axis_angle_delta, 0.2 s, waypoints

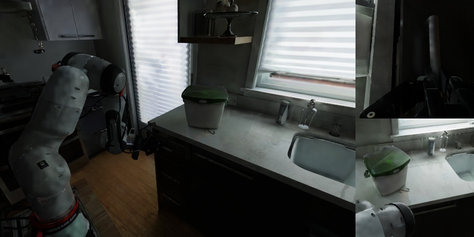R 557 150 -76, 84 -44 -31, -36 -5 -93, 15. Camera 27 -575 548, 61 66 -44, 73 -68 -1

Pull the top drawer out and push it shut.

position: 4.5 0.8 0.2; rotation: -0.39 -0.87 -0.30 1.7; gripper: 0.0
